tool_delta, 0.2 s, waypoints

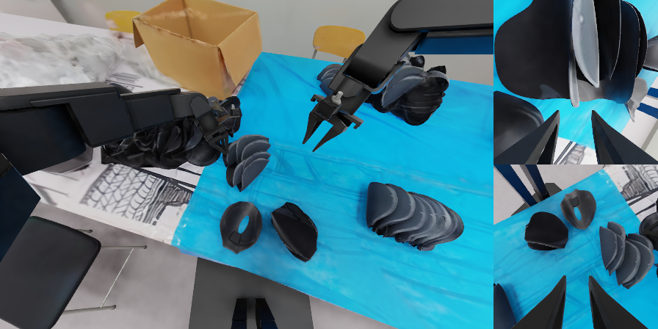R 150 306 231, -40 85 -34, -68 -2 73, 26. L -77 470 331, 37 87 -33, 40 -47 -78, 37. Base. Camera 569, 0 87 50, 100 0 0

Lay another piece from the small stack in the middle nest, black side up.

R500500500500500500501 L501501503500499499501 B500500500
